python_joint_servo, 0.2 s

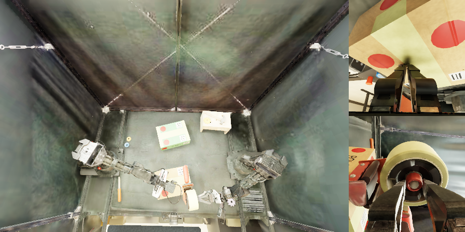R joints 53 5 59 44 -75 -116, -212 -122 189, -19 98 5, -12 -8 99, 23. L joints -20 6 27 -1 25 0, -152 40 99, -18 -49 -85, 94 -33 0, 0. Camera -175 8 1137, 44 0 -90, 2 -100 1
right.servo_j([0.923, 0.088, 1.026, 0.771, -1.304, -2.023])
right.gripper.move(0.023)
left.servo_j([-0.343, 0.097, 0.464, -0.016, 0.442, 0.005])
left.gripper.move(0.000)

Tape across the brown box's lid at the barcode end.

right.servo_j([0.923, 0.084, 1.017, 0.767, -1.307, -2.022])
right.gripper.move(0.000)
left.servo_j([-0.343, 0.102, 0.466, -0.002, 0.460, -0.007])
